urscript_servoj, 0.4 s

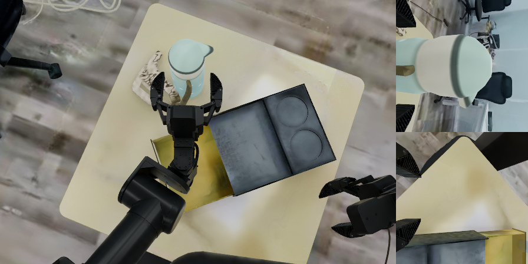R joints 40 -63 2 -127 19 3 62, 150 -238 144, -16 40 -90, 93 37 0, 62. L joints 4 8 -35 -75 10 -15 32, 460 77 120, 97 0 -26, 0 -100 1, 105. Camera 162 45 967, 18 0 -98, 3 -100 0
servoj([0.7032, -1.1074, 0.0406, -2.2168, 0.3375, 0.0485, 1.0856]) # right
rq_move(104) # right
servoj([0.0758, 0.1445, -0.6116, -1.3152, 0.1753, -0.2538, 0.5630]) # left
rq_move(0) # left

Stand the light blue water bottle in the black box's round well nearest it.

rq_move(106) # right
servoj([-0.0022, 0.1734, -0.6814, -1.2657, 0.2470, -0.2600, 0.5979]) # left
rq_move(113) # left
